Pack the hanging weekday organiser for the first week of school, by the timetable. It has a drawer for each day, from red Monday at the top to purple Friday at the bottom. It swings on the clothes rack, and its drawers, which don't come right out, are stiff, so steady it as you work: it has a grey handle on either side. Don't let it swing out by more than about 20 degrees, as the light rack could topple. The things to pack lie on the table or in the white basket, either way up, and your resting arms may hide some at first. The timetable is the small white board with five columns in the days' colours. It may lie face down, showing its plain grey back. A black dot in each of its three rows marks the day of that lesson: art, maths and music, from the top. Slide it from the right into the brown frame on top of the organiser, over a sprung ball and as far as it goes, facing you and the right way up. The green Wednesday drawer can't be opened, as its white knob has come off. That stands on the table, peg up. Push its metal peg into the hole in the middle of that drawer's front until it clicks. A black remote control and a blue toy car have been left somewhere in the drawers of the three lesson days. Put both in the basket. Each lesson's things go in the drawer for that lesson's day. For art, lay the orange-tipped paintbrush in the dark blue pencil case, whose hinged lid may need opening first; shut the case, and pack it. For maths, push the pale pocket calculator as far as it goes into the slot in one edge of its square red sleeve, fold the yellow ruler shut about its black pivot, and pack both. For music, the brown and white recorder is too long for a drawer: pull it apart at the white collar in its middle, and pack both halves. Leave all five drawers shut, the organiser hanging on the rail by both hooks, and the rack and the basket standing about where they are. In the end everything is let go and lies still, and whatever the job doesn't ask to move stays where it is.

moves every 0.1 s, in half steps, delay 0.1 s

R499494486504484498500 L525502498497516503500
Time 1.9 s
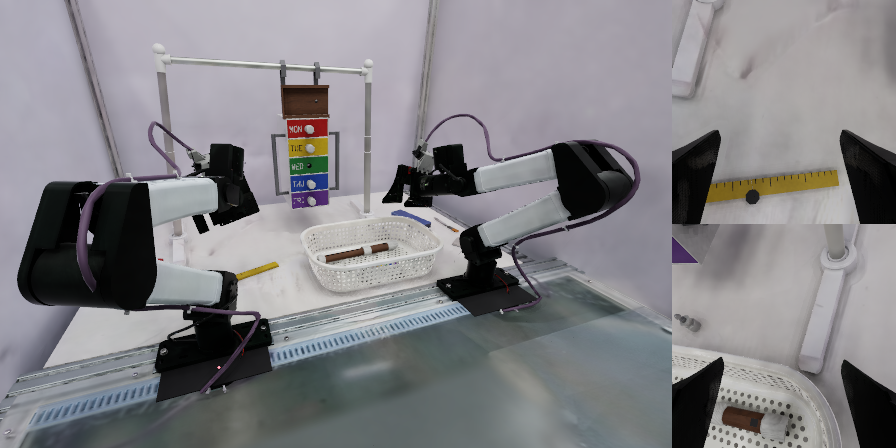C524 R543584474442531576581532549090 L429579432460538583585481550090

R498486472510470495500 L551504499495532506500
R498480459515456492500 L574508497494544510500
R493476449516446490500 L583510495492552512500
R488478443518438489500 L582516493490552515500
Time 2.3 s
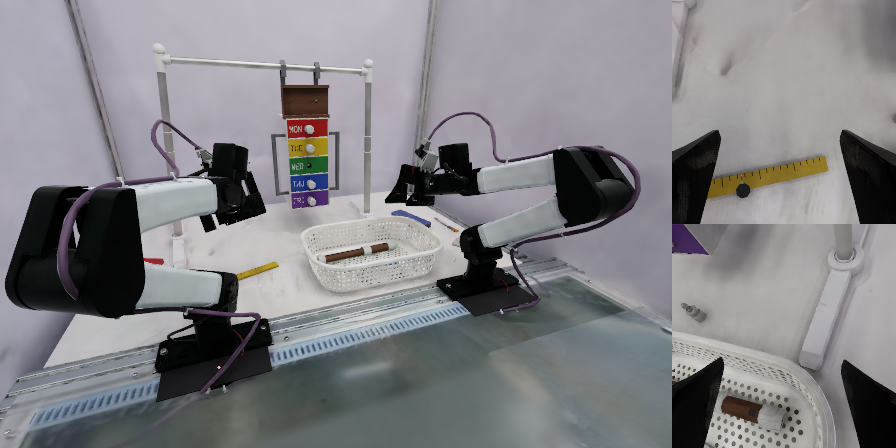C524 R545582470434529570575528560090 L438578432474538589592483535090

R484476439518434489500 L580520492488554514500
R482462438521432491500 L583520492489554517500
R481452436522432492500 L583520492489556517500
R482450438524432494500 L586520491489556517500
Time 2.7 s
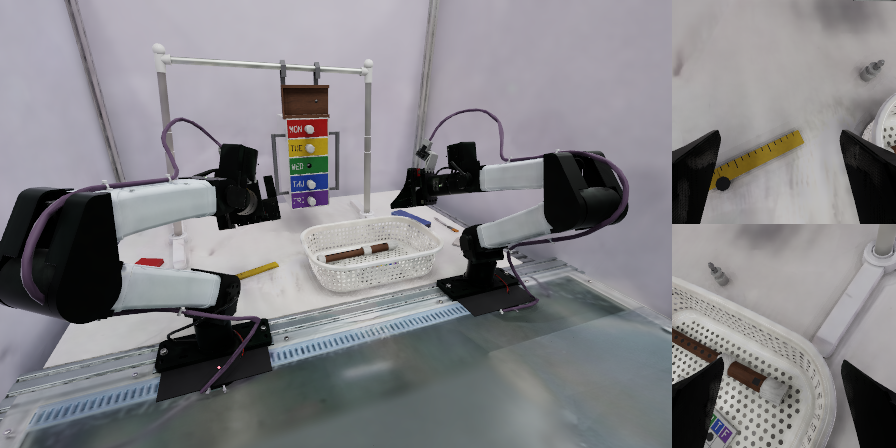C524 R545581464420530552559521578090 L451580431495541591599489510090

R485458435522432492500 L585518493490556515500
R486464433519432493500 L586512494493556515500
R487470432518432494500 L588504496494558513500
R489470430517432496500 L588496498498558512500
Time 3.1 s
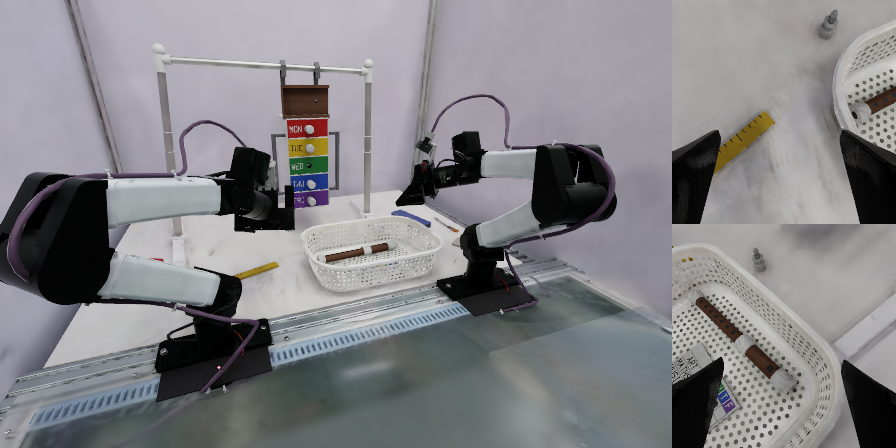C524 R544576457410530531536509593090 L462586429516549586599495485090

R493470428517434496500 L592484502501558508500
R492468425517434499500 L595478505505558507500
R493466421516436500500 L599472507506558505500
R495466420514438502500 L599474507507558504500
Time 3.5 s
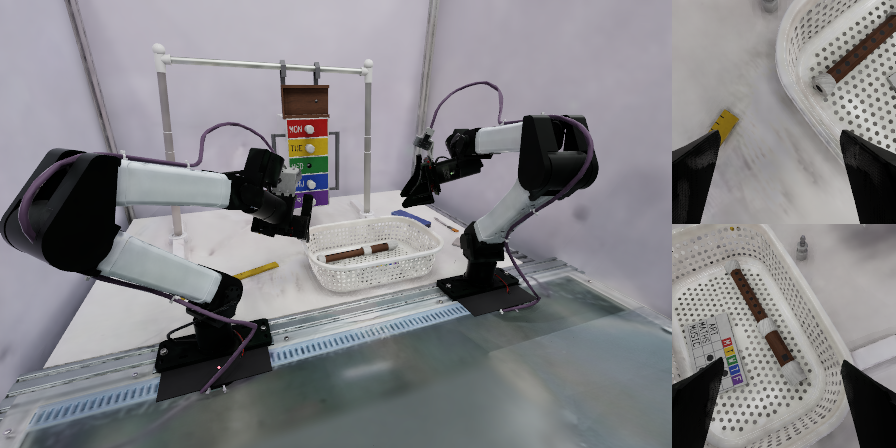C524 R544575451407536506507503600090 L474589427534556575592499460090

R495458417516440503500 L599476507507560504500
R493460434510456506500 L599480507507560504500
R493466449505472510500 L600482506506560502500
R493474462501484508500 L603486506507562501500
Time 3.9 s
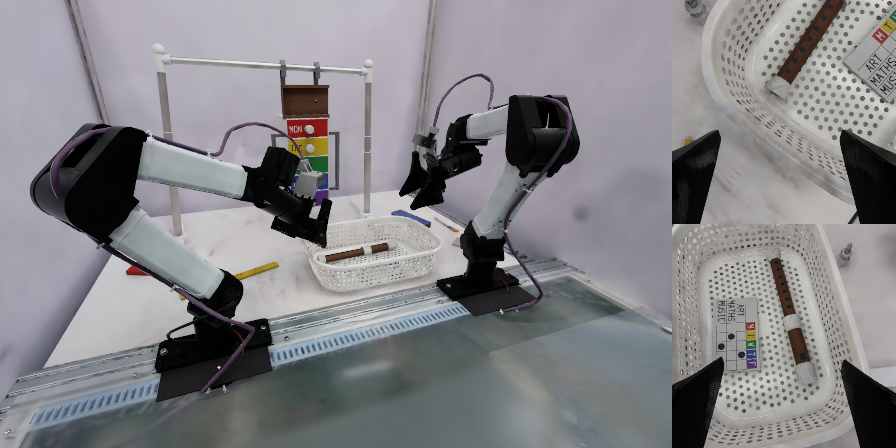C524 R544572445408538488485495599090 L486591426549562561578500437090

R494476474496490507500 L603490506507562501500
R491478482495494506500 L601496504507562501500
R492478485494496508500 L602500503506562500500
R493480489495498506500 L598500502507558498500
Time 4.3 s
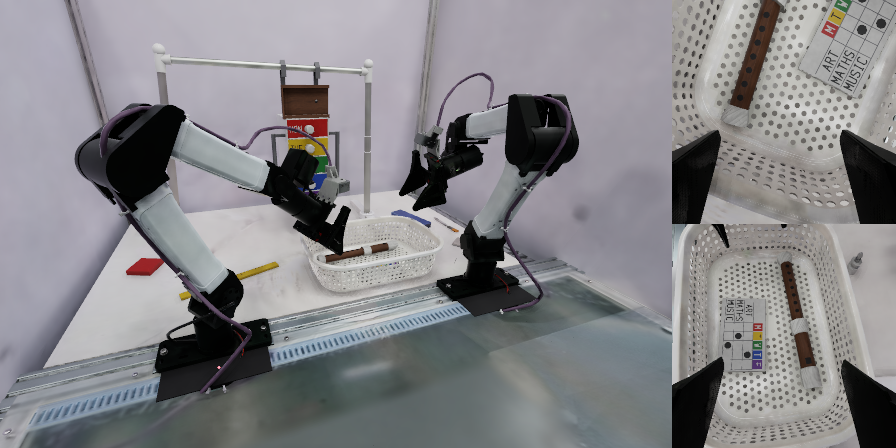C524 R544571442408537485481493598090 L498595425561567543558500419090

R495484490493500505500 L590498503507554495500
R494488495493500505500 L577494502508546494500
R496492499496500505500 L557484507509534492500
R497496500 L550484506509530492500
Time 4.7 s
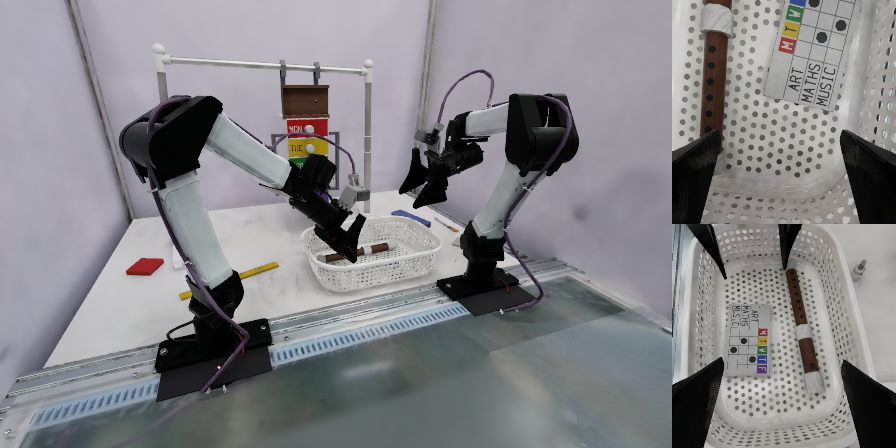C524 R543569441408535483480495598090 L508599424566569529541498409090

L547484506508528494500
L547488506507526495500
L543490502505524494500
L537490500504522495500
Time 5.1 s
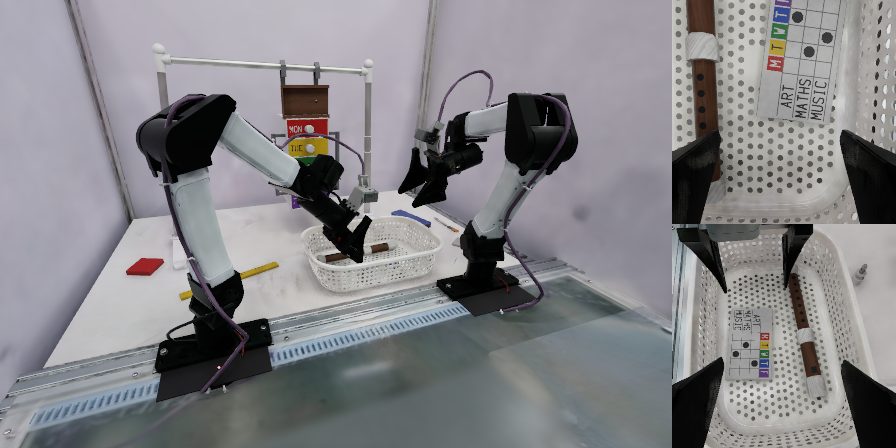C524 R543569441407534483481496598090 L512600425569569523533499405090

L534490500504520495500
L536490501504520495500
L531494497501520496500
L524494497501516496500
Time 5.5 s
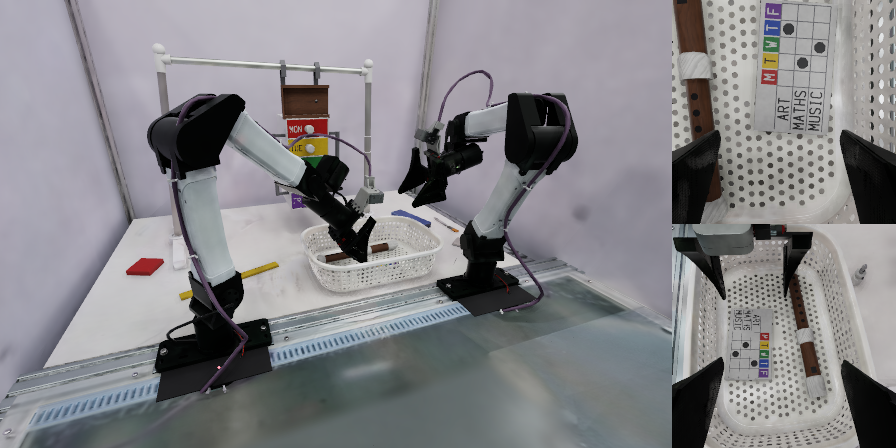C524 R543569441407534483481496598090 L515601425570569519527500404090

L519492496501512496500
L517488496501510496500
L515488497501510496500
L515488497501510496500
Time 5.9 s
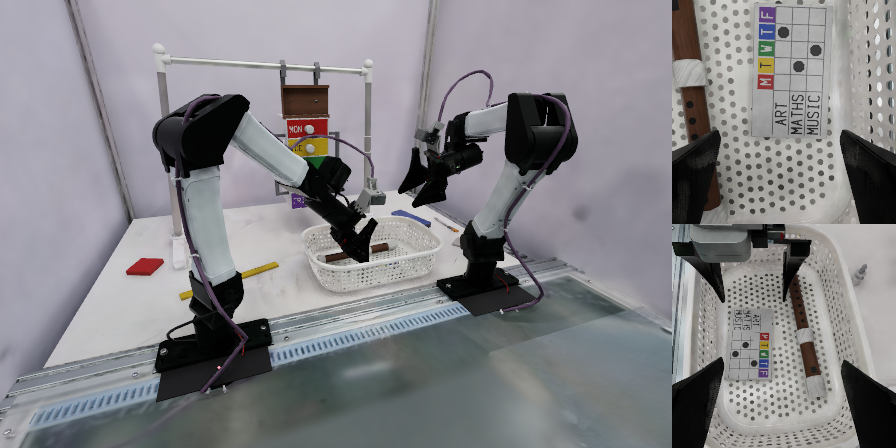C524 R543569441407534483480496598090 L516601425570569518525500403090

L513488498501508496500
L510490498501506496500
L505494497
L504498498
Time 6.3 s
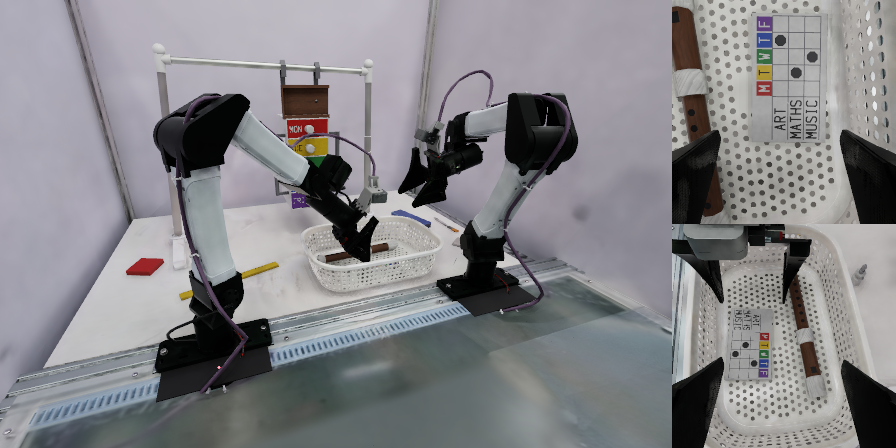C524 R543569441407534483480496598090 L517600425572567516522499403090

hold
hold
hold
hold
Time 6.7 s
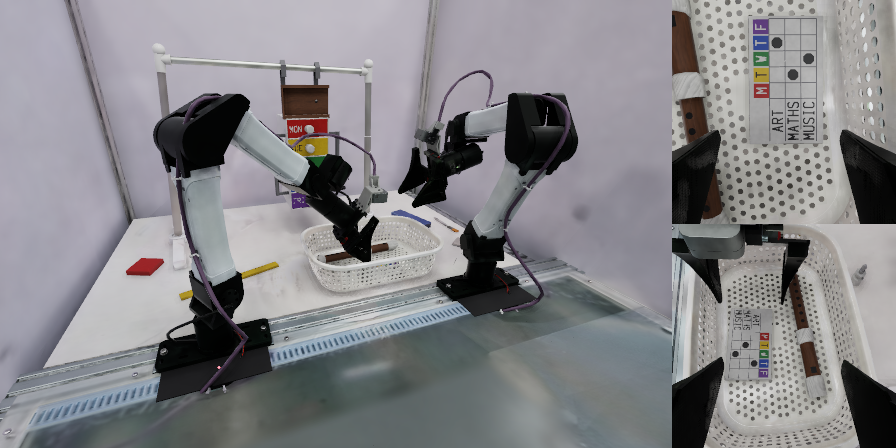C524 R543569441407534483480495598090 L517600425572567515521499402090

L502516501
L502534501
L500548500
L497554497
L494548495
L497538497
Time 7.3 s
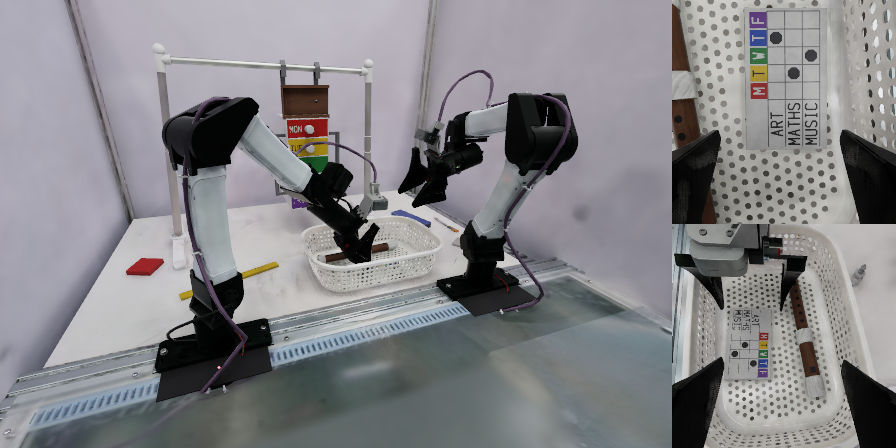C524 R543569441407534483480495598090 L517606424572568515521498402090

L498530499
L498530499
L495526496
L495526496
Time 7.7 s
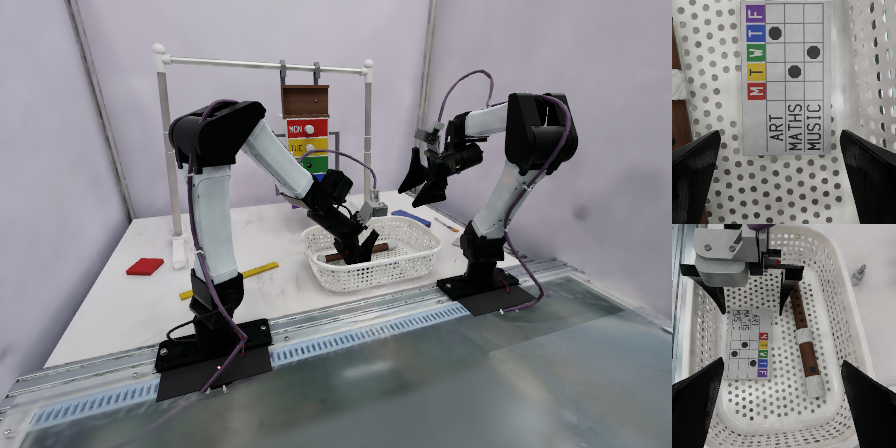C524 R543569441407534483480495598090 L518609425572567515521499402090

L495526493
L495530493
L494532492
L492526494
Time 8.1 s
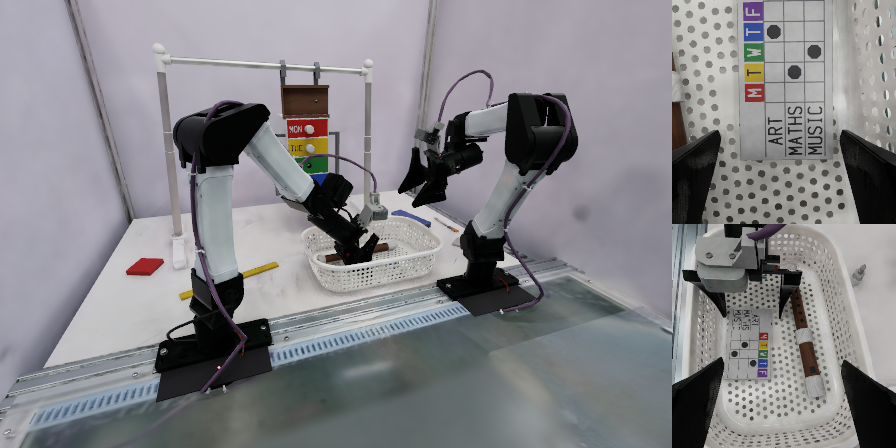C524 R543569441407534483480495598090 L518611424573567515521500402090

L493518496
L493514496
L491512495
L491514495
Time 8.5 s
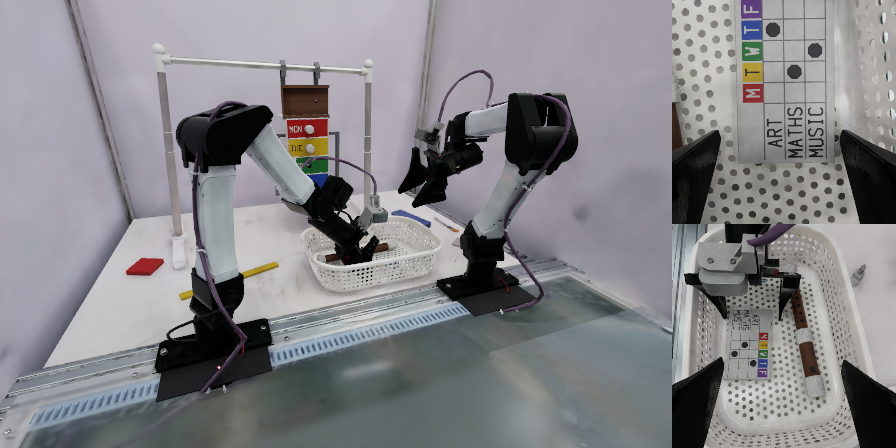C524 R543569441407534483480495598090 L519612425573567515521500402090

L490514494
L491512495
L494508498
hold
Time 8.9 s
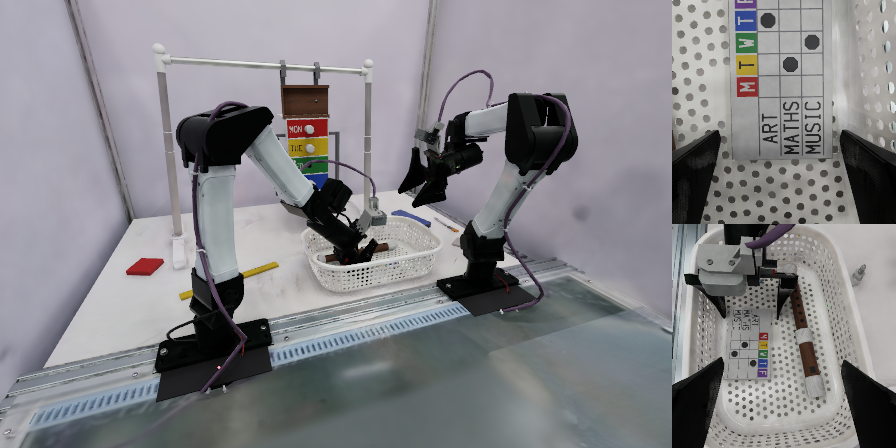C524 R543569441407534483480495598090 L518614423573567515521499402090

hold
hold
hold
hold
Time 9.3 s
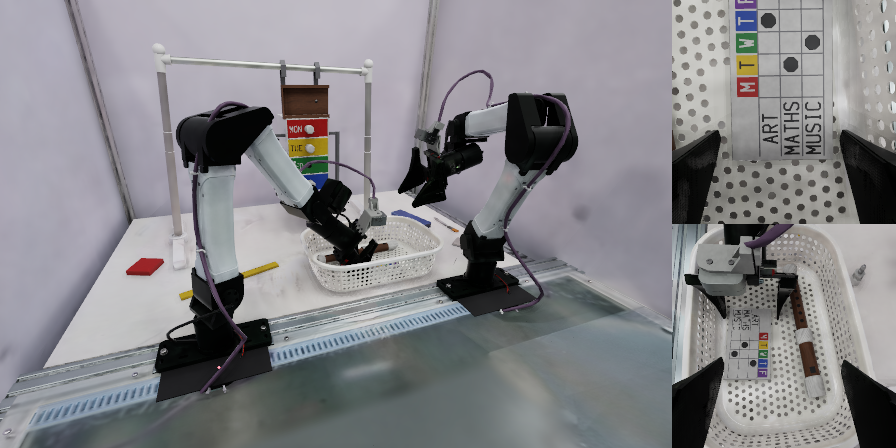C524 R543569441407534483480495598090 L518613424573567515521500402090

L499500502500500503460
L499500502500500503460
L499500502500500503460
L500500500499500502460
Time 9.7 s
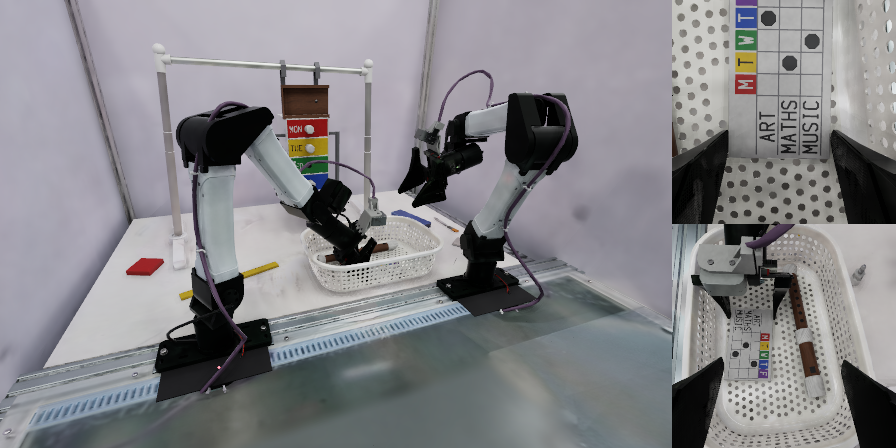C524 R543569441407534483480495598090 L518613424573567516521500402076

L500500500499500502460
L500500500499500502460
R475508492 L496472505
R448514484 L494442510
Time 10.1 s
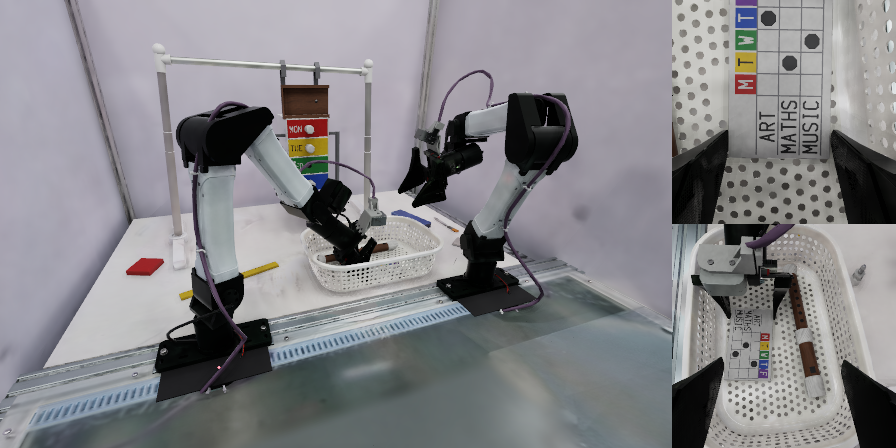C524 R543569441407534484481495598090 L518613424573567516521500402076

R426518476 L493416515
R415516483497506500500 L493392515
R436510511493514499500 L491378526508502496490
R457504526490516499500 L484382531510504498490
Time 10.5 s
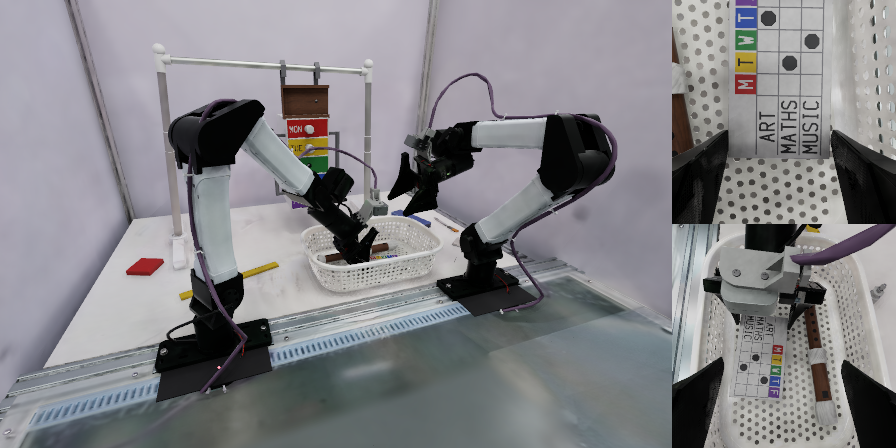C524 R533573433409536478474492596090 L517603426571569515522498403076

R476498535492518501500 L481398529507504501490
R487498528496512502500 L478416523506506502490
R492502519497508500500 L480428514506506502490
R494506513 L482436511507508501490
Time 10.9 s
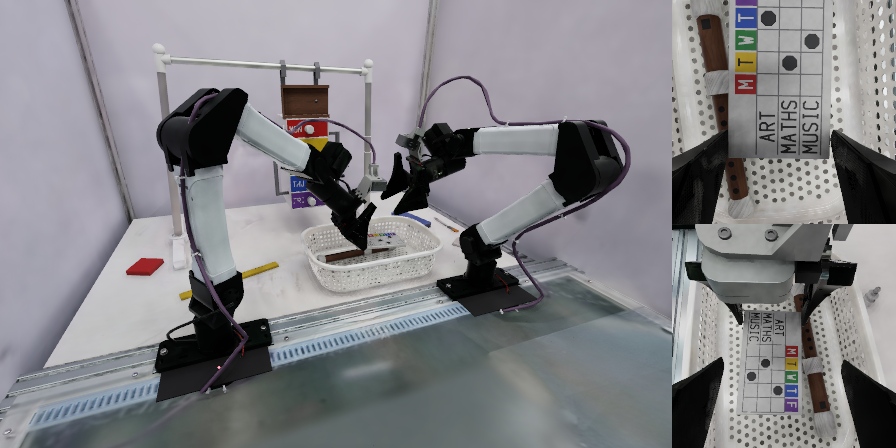C524 R530572436408534483479494598090 L515593431568571516523501403076

R497508510 L485440511508508499490
R496508507 L488440514510506495490
R498506506 L491442514510506495490
L494444513511506493490
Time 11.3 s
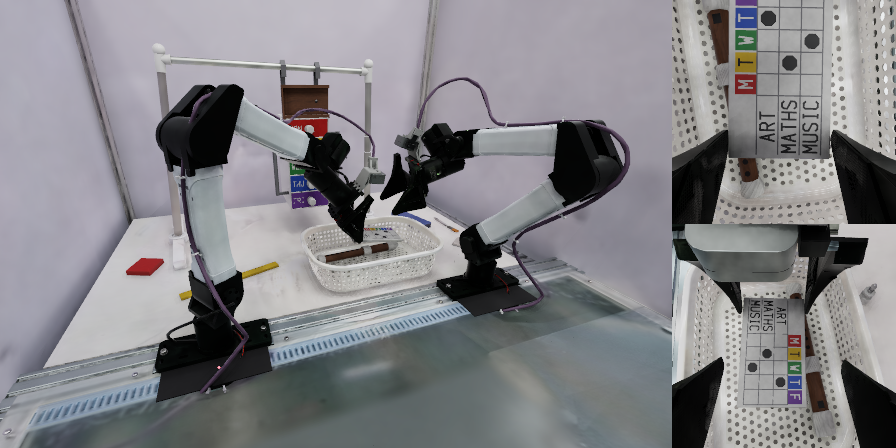C524 R530572437408535484482495598090 L513589432566573516522501402076

L497444513511506493490
L497446513511506493490
L497446513509504492490
L498452512509504492490
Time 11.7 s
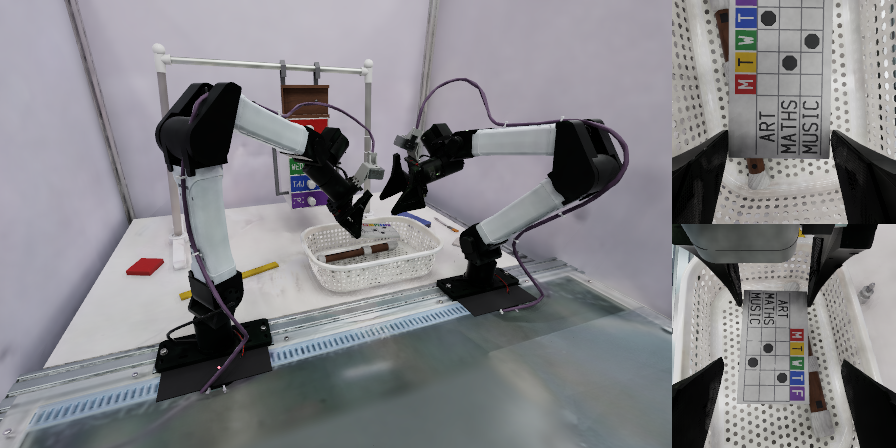C524 R530573438408535485482495598090 L512586433566574516521502402076

L499458510509504492490
L502462507509504492490
L502464507508504491490
L502462510509504489490
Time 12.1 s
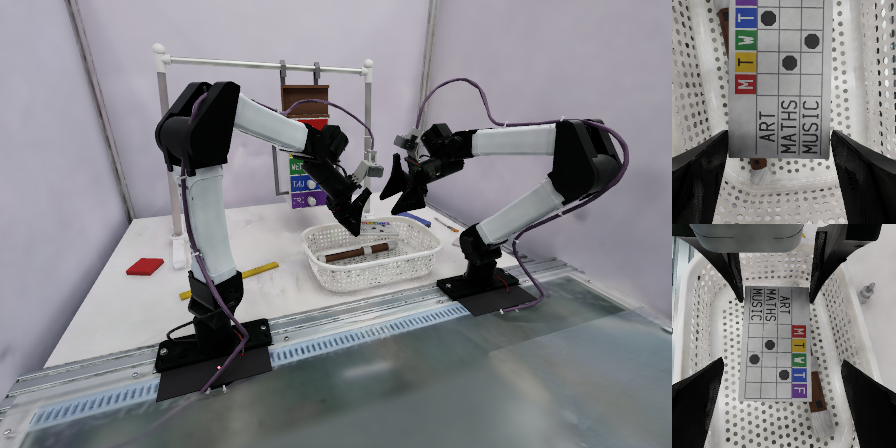C524 R530573438408535485482495598090 L512586433565574515521502402076

L504462511509504489490
L505464507509504489490
L507468504508504491490
L507480498504504493490
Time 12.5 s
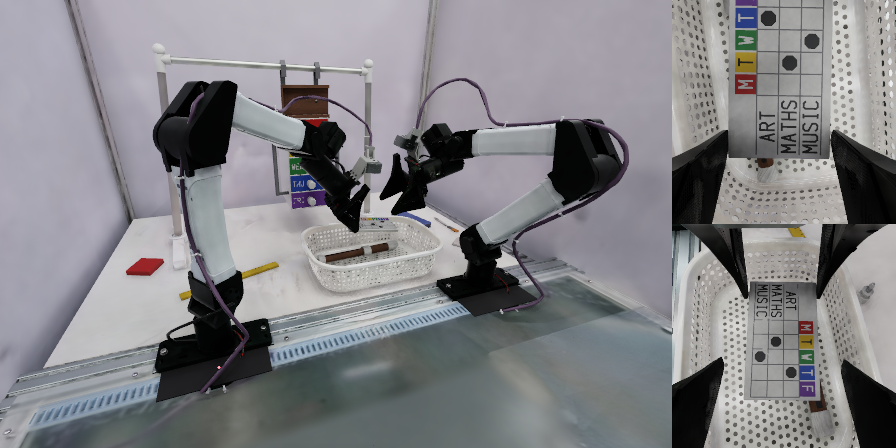C524 R530573438408535485482495598090 L511582434567572518520505402076

L506492500
L504502501
L502504501
L500504503
